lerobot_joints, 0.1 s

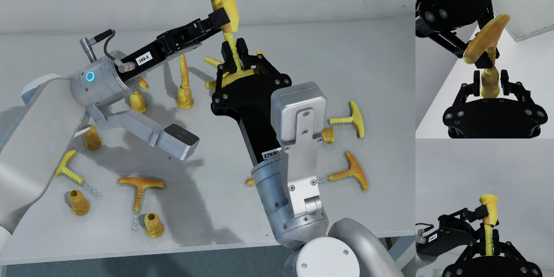R joints 28 13 -30 -117 25 32 -23, 551 -36 399, 93 30 20, 30 -95 3, 10. L joints -65 16 53 -47 75 -32 59, 585 -20 415, 12 -84 53, 68 -32 -65, 28. Camera 149 1 870, 52 -1 -85, -1 -100 1
{"right_j1.pos": 28.3, "right_j2.pos": 13.2, "right_j3.pos": -30.4, "right_j4.pos": -117.3, "right_j5.pos": 24.6, "right_j6.pos": 31.7, "right_j7.pos": -23.4, "right_grip.pos": 14, "left_j1.pos": -65.1, "left_j2.pos": 16.3, "left_j3.pos": 53.5, "left_j4.pos": -46.6, "left_j5.pos": 74.9, "left_j6.pos": -31.5, "left_j7.pos": 59.0, "left_grip.pos": 40}

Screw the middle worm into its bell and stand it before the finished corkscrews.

{"right_j1.pos": 26.6, "right_j2.pos": 13.0, "right_j3.pos": -26.0, "right_j4.pos": -116.7, "right_j5.pos": 31.4, "right_j6.pos": 28.9, "right_j7.pos": -18.1, "right_grip.pos": 0, "left_j1.pos": -65.1, "left_j2.pos": 16.3, "left_j3.pos": 53.5, "left_j4.pos": -46.6, "left_j5.pos": 74.9, "left_j6.pos": -31.6, "left_j7.pos": 59.0, "left_grip.pos": 0}
